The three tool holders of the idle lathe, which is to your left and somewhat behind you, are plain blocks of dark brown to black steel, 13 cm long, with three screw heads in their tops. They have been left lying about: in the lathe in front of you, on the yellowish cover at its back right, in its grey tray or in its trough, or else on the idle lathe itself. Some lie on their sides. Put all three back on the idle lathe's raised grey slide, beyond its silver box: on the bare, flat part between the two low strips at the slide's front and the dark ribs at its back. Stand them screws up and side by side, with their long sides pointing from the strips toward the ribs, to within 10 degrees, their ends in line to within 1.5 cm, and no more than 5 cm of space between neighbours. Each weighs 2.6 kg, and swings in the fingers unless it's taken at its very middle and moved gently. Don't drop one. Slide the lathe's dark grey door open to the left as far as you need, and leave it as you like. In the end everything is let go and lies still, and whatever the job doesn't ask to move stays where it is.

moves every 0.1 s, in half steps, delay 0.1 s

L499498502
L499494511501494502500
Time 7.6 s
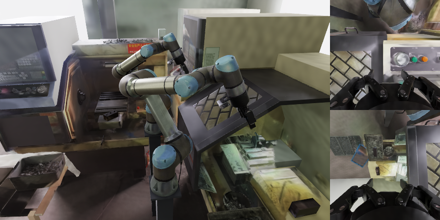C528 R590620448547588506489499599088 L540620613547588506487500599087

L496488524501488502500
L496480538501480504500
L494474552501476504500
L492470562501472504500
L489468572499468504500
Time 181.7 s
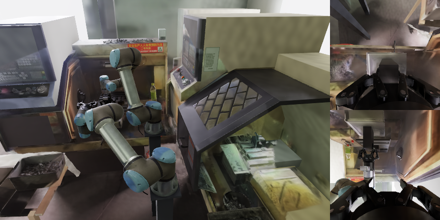C528 R342677629487500599401500487088 L365724675500600500401500487052

L501504502
L501504502
L500506500
L500508500
L502508499
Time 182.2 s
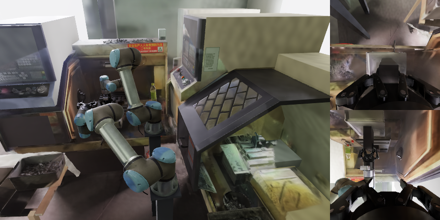C528 R342677629487500599401500487088 L365725675499600501401499487052

L501510498
L503510497
L500500500
L500500500500500500490
L497500503
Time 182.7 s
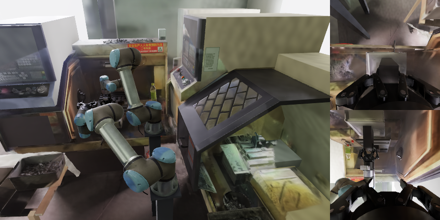C528 R342677629487500599401500487088 L365725675499600500401499487052

hold
hold
hold
L501500502500500500535
L501500502500500500535
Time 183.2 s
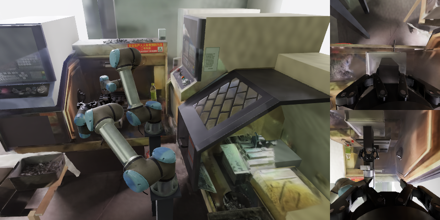C528 R342677629487500599401500487088 L365725675499600501401499487052

L501500502500500500535
L502500499500500500528
L501500498500500500517
L501500498500500500505
L501494498
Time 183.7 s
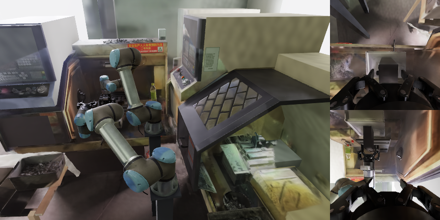C528 R342677629487500599401500487088 L364724676499600501401499487087

L500486500
L500472500
L498460501
L500450500
L500446500
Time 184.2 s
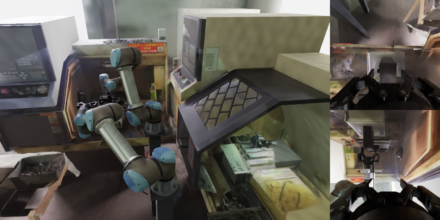C528 R342677629487500599401500487088 L365719675499600501401499487087

L500462500500516500500
L500478500500532500500
L500492500500546500500
L501492502500546500500
L501492502500546500500
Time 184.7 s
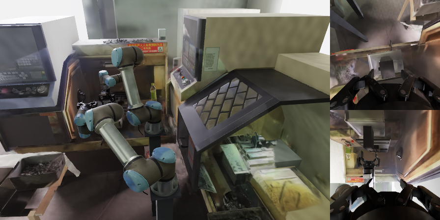C528 R342677629487500599401500487088 L365713675499600501400499506087

L502492501500544500500
L502492501500544500500
L502492501500544500500
L502492499500546500500
L502490499502546499500
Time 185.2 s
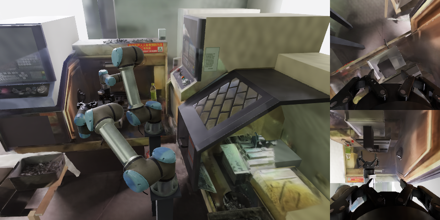C528 R342677629487500599401500487088 L365712675499600501409499540087

L502492501502546499500
L501492502500544500500
L501492502500544500500
L500492500500546500500
L502492499500546500500
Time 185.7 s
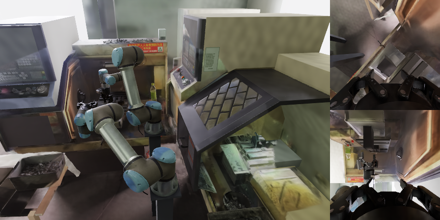C528 R342677629487500599401500487088 L365710676500600502429499570087

L502492499500546500500
L501490502500544500500
L501492502500544500500
L501492502500544500500
L502492499500546500500
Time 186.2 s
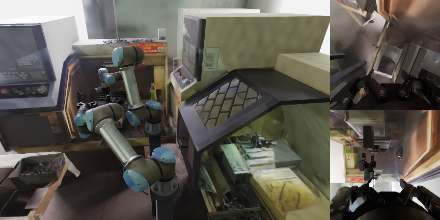C528 R342677629487500599401500487088 L366708676501600501457499590087

L502492499500546500500
L502492499500546500500
L501494502500528500500
L501496502500512500500
hold
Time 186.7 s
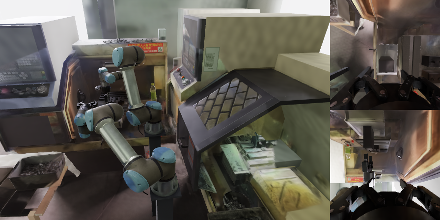C528 R342677629487500599401500487088 L366707675501600501487499599087

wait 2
L500510500
L502522499
L502534499
L503536497498498501500
L501536498
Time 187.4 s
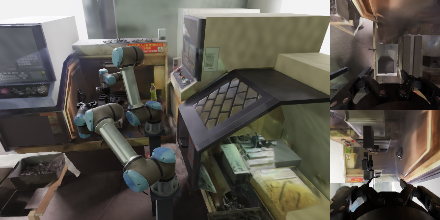C528 R342677629487500599401500487088 L366710676501600501486499599087

L501534498
L502534499
L502534499
L502524499
L499522498
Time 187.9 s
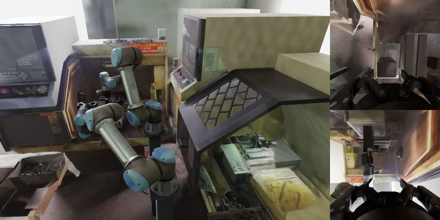C528 R342677629487500599401500487088 L366718676501600501486499599087

L499522498
L499524498
L502522499
L502520499
L501522498
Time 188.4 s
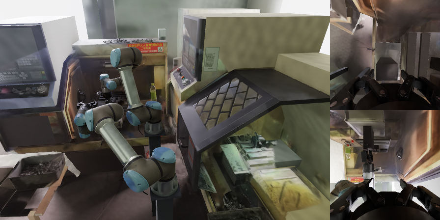C528 R342677629487500599401500487088 L366722676500600501486499599087

L499516498
L499516498
L500514500
L500516500
L501510498
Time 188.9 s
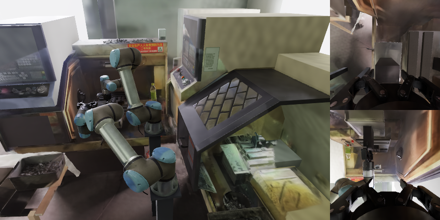C528 R342677629487500599401500487088 L366725676500600501486499599087

L501506498
L501502498498500501460
L500500500498500501460
L500500500500500500460
L500500500500500500460
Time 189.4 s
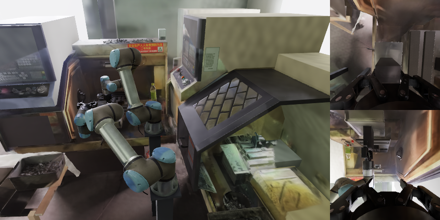C528 R342677629487500599401500487088 L367726675500600500486500599067

L501498502502500499460
L500498500500500500460
L500498500500500500460
hold
L500496500
L500494500
L499490502
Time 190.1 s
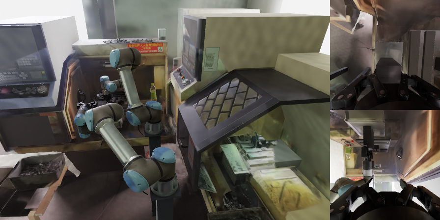C528 R342677629487500599401500487088 L367726675501600500486500599064

L497488503
L497482503
L497480503
L497476503
L495476505
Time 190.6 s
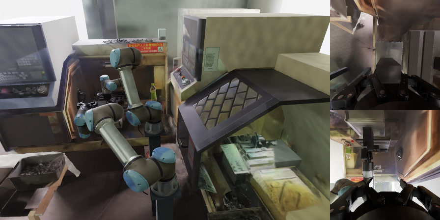C528 R342677629487500599401500487088 L367723675501600499486501599064

L497482503
L495490505
L497496503
L497498503
L497498503
L497498503
L497498503
L497498503
L498494507
L497492511
L495486520
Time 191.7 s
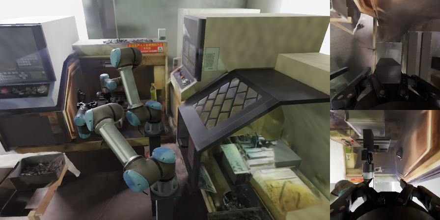C528 R342677629487500599401500487088 L367721675501600500486501599064

L492482525
L490482530501496502490
L490484530
L488484530500494500490
L488484530502494499490
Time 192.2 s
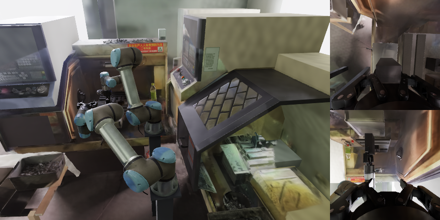C528 R342677629487500599401500487088 L366718681501600500484500599064

L488484530501492498490
L488486530502490499490
L486486531499490498490
L484488531502488499490
L481488530501488498490
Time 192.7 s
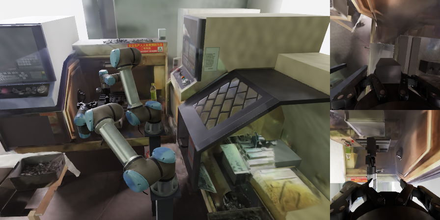C528 R342677629487500599401500487088 L363715687502600500477501597064

L483488530501486498490
L481488528501486498490
L481490528502484499490
L479490529502484499490
L479490529501482498490
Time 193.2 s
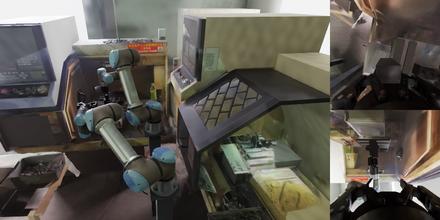C528 R342677629487500599401500487088 L360713693504600501467500594064

L479490531501484498490
L481490528501484498490
L481490528501484498490
L481490528501484498490
L479490529502484499490
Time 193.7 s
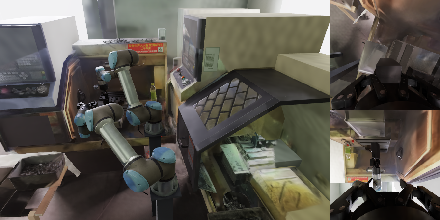C528 R342677629487500599401500487088 L356711699506600502455501589064

L479490529504484499490
L479490529503484497490
L479490529503484497490
L481490528501484498490
L481490528502484499490
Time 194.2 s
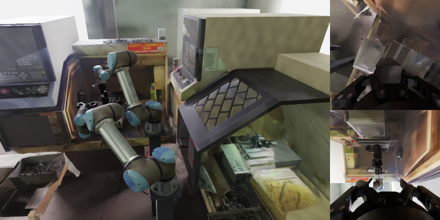C528 R342677629487500599401500487088 L352710705507600504444501583064

L481490528502484499490
L479488529504484499490
L479488531503482497490
L479488529503482497490
L479490531501484498490
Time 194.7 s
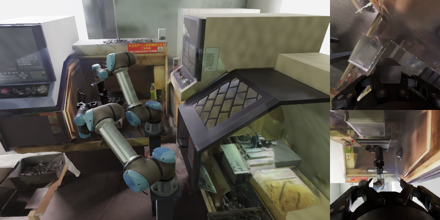C528 R342677629487500599401500487088 L348708711508599507434501575064

L479490529502484499490
L479490529502484499490
L481490528504484499490
L481488528504484499490
L479488529504484499490
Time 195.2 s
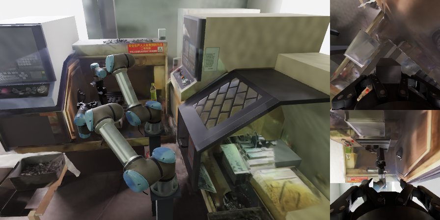C528 R342677629487500599401500487088 L344706717509599509425501567064

L479488529504484499490
L479488531504484499490
L481488528504484499490
L481488528504484499490
L481490530504484499490
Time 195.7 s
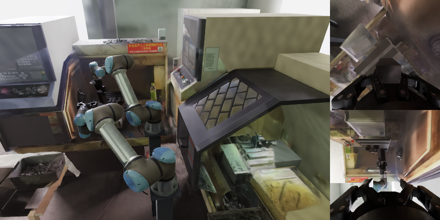C528 R342677629487500599401500487088 L340704723509599512418500557064

L479492531504482499490
L480492533504482499490
L482494532504482499490
L482494532504484499490
L484496531504484499490
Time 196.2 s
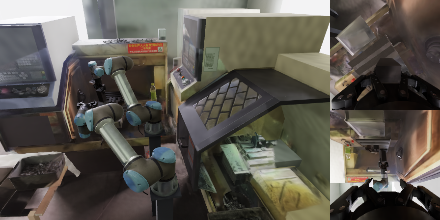C528 R342677629487500599401500487088 L336704729508599515411500545064

L484496533504484499490
L486498533504482499490
L487500535504482499490
L487500535504484499490
L487500535504484501490
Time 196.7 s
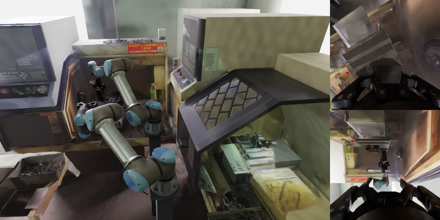C528 R342677629487500599401500487088 L333704736507598518406501533064

L487502535504484501490
L489506534504484501490
L487506535504484501490
L491506534504484501490
L491506534504484501490
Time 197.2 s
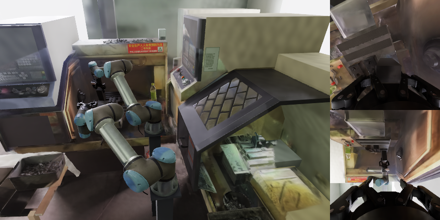C528 R342677629487500599401500487088 L331707743505598521402501521064

L491508534504486501490
L490510532504486501490
L492510531504486501490
L493510533504484501490
L493510533504486501490
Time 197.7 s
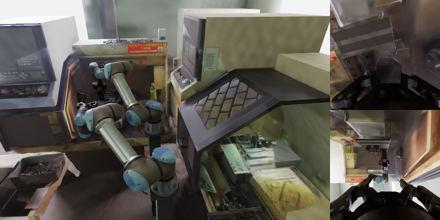C528 R342677629487500599401500487088 L330710749503597523400501509064

L492508531502486501490
L493504521502490501490
L493502521502492501490
L495504520504492501490
L496506522502492501490
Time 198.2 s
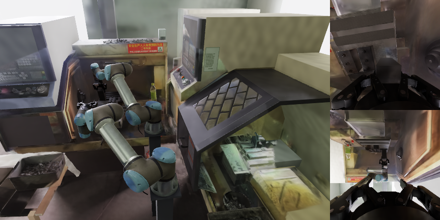C528 R342677629487500599401500487088 L329713754501597524400501501064

L496500516502494501490
L494498514502494501490
L496500514502494501490
L494500516502492501490
L496500516502494501490
